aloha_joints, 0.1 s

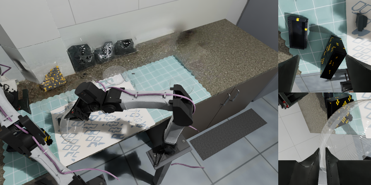R joints 54 86 75 -21 2 91, 250 161 260, 53 66 -54, -33 -42 -84, 9. L joints 20 129 143 -89 9 30, 418 374 195, 28 -6 -96, -19 -98 0, 86. Camera -218 61 901, 55 -28 -79, -45 -89 0
[0.345, 2.259, 2.492, -1.555, 0.151, 0.521, 0.99, 0.938, 1.507, 1.300, -0.360, 0.036, 1.593, 0.10]

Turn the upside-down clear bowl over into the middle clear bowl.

[0.349, 2.208, 2.466, -1.533, 0.175, 0.490, 1.00, 0.938, 1.507, 1.300, -0.360, 0.036, 1.593, 0.00]
